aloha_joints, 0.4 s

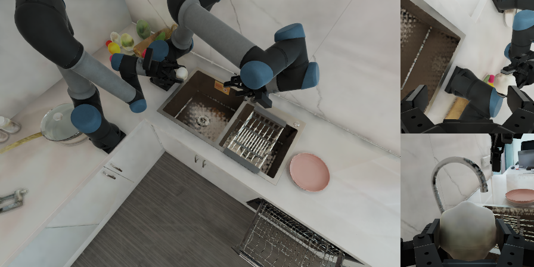R joints -123 -77 147 -239 -118 14, 243 147 294, 87 46 -15, 44 -89 -15, 55. L joints -194 -61 61 -41 -111 54, 485 172 332, -77 -18 -61, -49 -44 75, 85. Camera 648 -296 947, -23 34 -91, 83 56 0
[-3.394, -1.066, 1.068, -0.712, -1.945, 0.943, 1.00, -2.155, -1.346, 2.557, -4.179, -2.065, 0.237, 0.65]

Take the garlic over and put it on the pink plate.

[-3.363, -1.113, 1.130, -0.538, -1.999, 1.053, 1.00, -2.303, -1.101, 2.331, -4.476, -2.032, 0.195, 0.18]
